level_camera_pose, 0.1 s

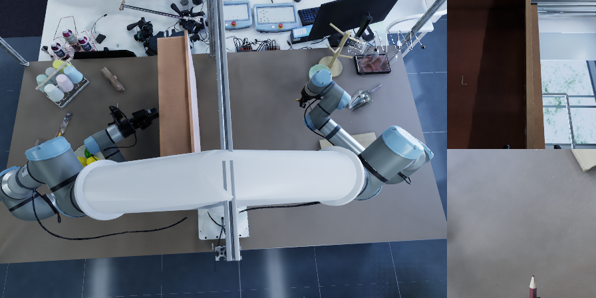R 410 1433 727, -3 99 14, -37 12 -92, 6. L -310 1218 562, 86 1 52, 2 -100 0, 49. Camera 1633, 0 95 31, 100 0 0
R603858432497599514463512408006 L423805391586501552502400500049

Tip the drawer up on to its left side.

R588848435496599516466514407000 L423805391586501552502400500048
